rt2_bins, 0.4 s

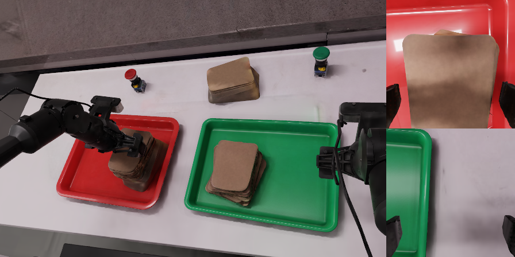R 257 -301 130, 35 -1 -93, -4 -100 0, 99. L 312 218 94, 17 -3 -99, -17 -99 0, 99. Camera 10 -212 716, 46 34 -82, 14 -94 -31

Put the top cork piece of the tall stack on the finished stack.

0 128 128 128 128 128 128 0 128 128 127 128 128 128 1
